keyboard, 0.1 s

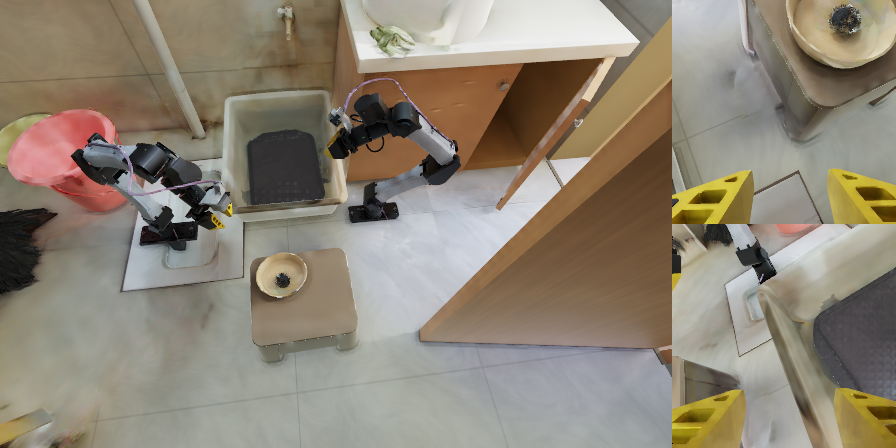R -6 778 720, -85 52 -2, 20 37 91, 46. L -306 836 497, 62 74 -26, -29 -9 -95, 39. Camera 1164, 2 86 50, 100 -2 0

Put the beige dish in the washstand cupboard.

R> a10 f3 s11 q3 l1 x1 L> a6 r1 w3 e1
